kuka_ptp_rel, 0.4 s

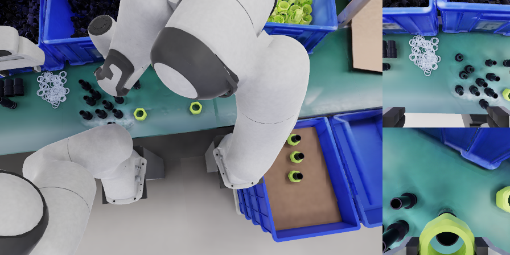R joints 49 18 0 -135 0 153 70, 334 155 102, 0 0 -100, 40 -91 0, 47. L joints 15 -37 19 -157 14 120 67, 279 424 303, 0 0 -100, 2 -100 0, 78. Camera -81 -36 865, 22 -3 -97, -12 -99 0

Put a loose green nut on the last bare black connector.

R: PTP_REL {A1 0.02, A2 1.55, A3 0.02, A4 0.28, A5 -0.01, A6 1.23, A7 0.04}
R: GRIP(35.8)
